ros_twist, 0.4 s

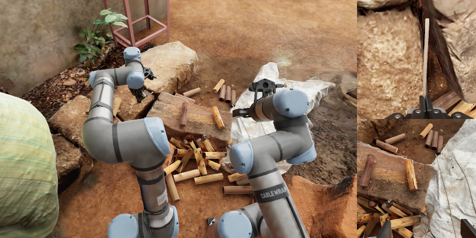R 373 -277 442, 50 -1 -87, 0 -100 1, 88. L 651 205 199, -6 2 -100, -67 -74 2, 4. Camera -103 31 1100, 57 -4 -82, -3 -100 3

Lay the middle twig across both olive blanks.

right_twist: {linear: {x: 0.000, y: 0.000, z: 0.000}, angular: {x: 0.00, y: 0.00, z: 0.00}}
right_gripper: {position: 0.088}
left_twist: {linear: {x: 0.008, y: 0.135, z: 0.016}, angular: {x: -0.13, y: -0.03, z: -0.72}}
left_gripper: {position: 0.000}
